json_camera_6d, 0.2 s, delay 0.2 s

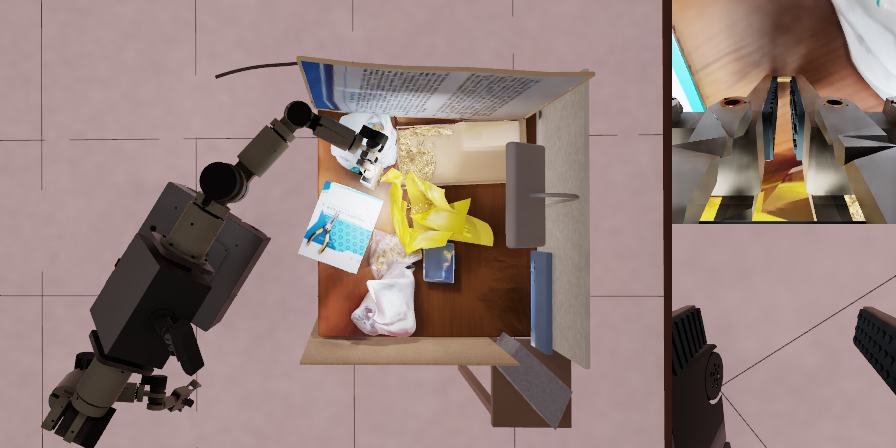R -595 710 2269, 21 15 97, -54 84 -1, 76. L 148 -154 1968, 19 9 98, 45 -90 -1, 7. Base. Head 47 62. Camera 1989, -3 0 -100
{"right": {"position": [-0.595, 0.710, 2.269], "rotation": [0.813, 0.524, -0.254, -0.544, 0.839, -0.011], "gripper": 0.076}, "left": {"position": [0.148, -0.154, 1.968], "rotation": [-0.875, -0.437, 0.207, 0.446, -0.895, -0.006], "gripper": 0.007}, "base": [0.000, 0.000, 0.000], "head": [0.820, 1.080]}

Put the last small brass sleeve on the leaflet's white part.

{"right": {"position": [-0.595, 0.710, 2.269], "rotation": [0.813, 0.525, -0.253, -0.545, 0.839, -0.011], "gripper": 0.076}, "left": {"position": [0.145, -0.156, 1.961], "rotation": [-0.877, -0.438, 0.198, 0.444, -0.896, -0.013], "gripper": 0.006}, "base": [0.000, 0.000, 0.000], "head": [0.819, 1.081]}
